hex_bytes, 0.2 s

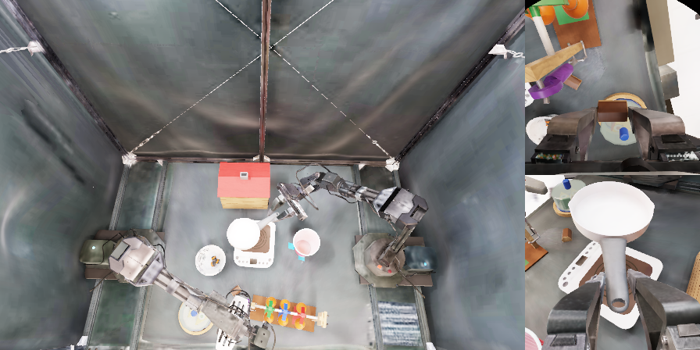R 54 1071 345, -76 41 -50, -50 13 86, 19. L -88 1082 7, -14 99 6, -35 1 -94, 35. Camera 1233, 2 90 43, 100 -2 0

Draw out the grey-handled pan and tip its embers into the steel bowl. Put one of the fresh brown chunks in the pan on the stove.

6D185579A82B7E9702E9C800800800800800800B35
